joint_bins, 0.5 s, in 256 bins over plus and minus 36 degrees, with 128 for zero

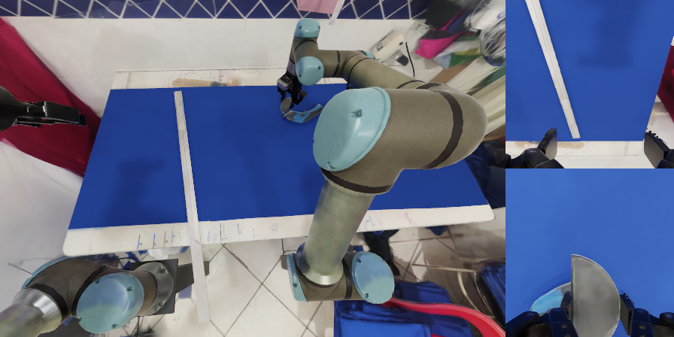R joints 87 -58 82 -114 -91 45, 687 -231 105, 0 0 -100, 74 67 0, 49. L joints 73 -126 113 -104 -83 -14, 371 381 411, 46 0 -89, 1 100 0, 88. Camera 79 -1 763, 40 -7 -91, -8 -100 4

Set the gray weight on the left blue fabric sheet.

188 162 80 142 128 112 26 128 128 128 128 128 128 255
